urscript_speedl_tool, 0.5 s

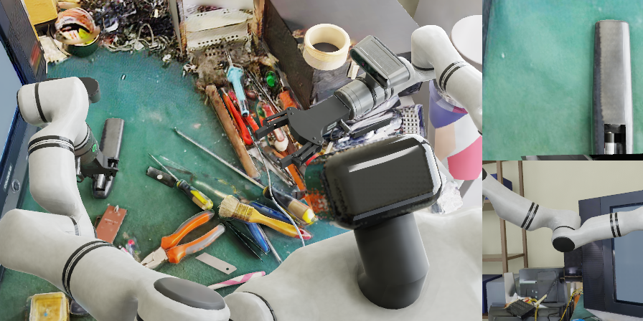R 55 730 519, -84 7 -54, -55 0 84, 61. L -272 915 581, 0 97 25, 100 0 4, 19. Camera 956, 0 83 56, 100 0 0

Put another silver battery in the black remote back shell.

speedl(in_tool([0.000, 0.000, 0.000, 0.00, 0.00, 0.00]), a=5) # right
rq_move(0) # right
speedl(in_tool([-0.088, 0.045, -0.037, 0.08, 0.00, -0.37]), a=5) # left
rq_move(174) # left
